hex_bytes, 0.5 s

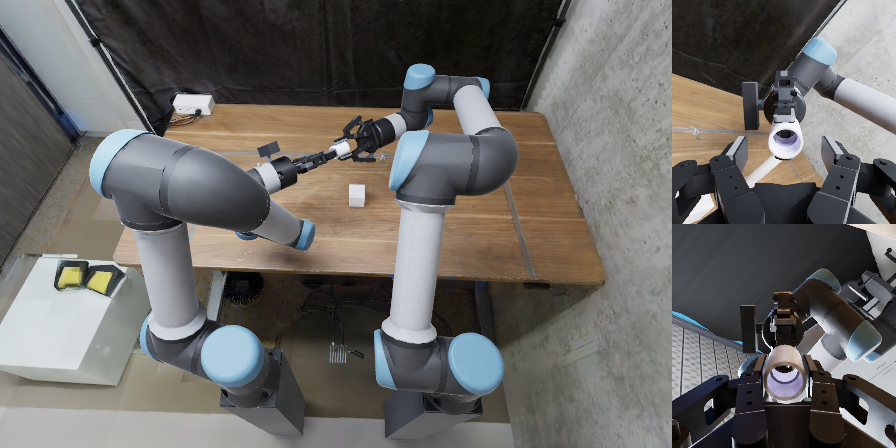R 15 737 722, -83 -9 -55, 34 70 -62, 31. L -26 732 695, 83 10 55, 45 -70 -55, 64. Camera 1016, 0 84 55, 100 0 0

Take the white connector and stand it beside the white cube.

800800800800800800FFF7FF8088948008008003ED
